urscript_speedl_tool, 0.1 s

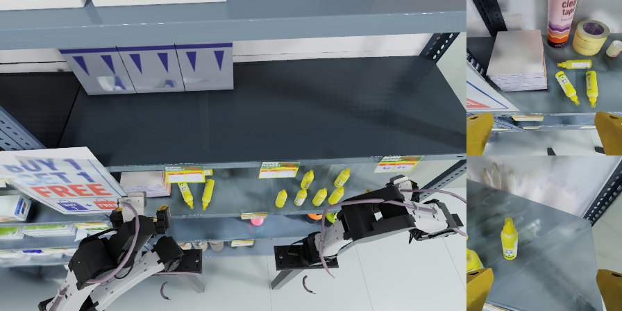R 487 820 376, -15 38 91, 94 -23 25, 94. L -264 755 282, -1 54 84, 100 -1 2, 94. Camera 984, -1 85 52, 100 1 0

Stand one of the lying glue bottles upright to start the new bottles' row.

speedl(in_tool([0.035, -0.041, 0.082, 0.15, 0.20, -0.21]), a=5) # right
rq_move(0) # right
speedl(in_tool([0.000, 0.000, 0.000, 0.00, 0.00, 0.00]), a=5) # left
rq_move(0) # left
